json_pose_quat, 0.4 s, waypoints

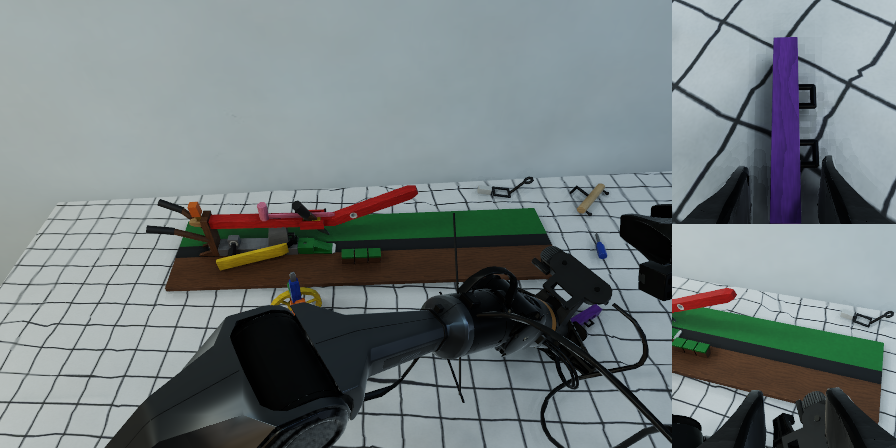R 246 -222 289, 87 25 -43, 28 -96 2, 25. L 312 -263 17, 34 -63 -70, -88 -47 -1, 27. Camera -9 26 550, 72 3 -70, 0 -100 -5
{"right": {"position": [0.246, -0.222, 0.289], "rotation": [0.067, -0.835, -0.127, -0.531], "gripper": 0.025}, "left": {"position": [0.312, -0.263, 0.017], "rotation": [0.196, 0.789, -0.478, 0.332], "gripper": 0.027}}

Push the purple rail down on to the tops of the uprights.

{"right": {"position": [0.245, -0.222, 0.289], "rotation": [0.067, -0.835, -0.127, -0.532], "gripper": 0.026}, "left": {"position": [0.312, -0.261, 0.015], "rotation": [0.193, 0.791, -0.479, 0.328], "gripper": 0.002}}
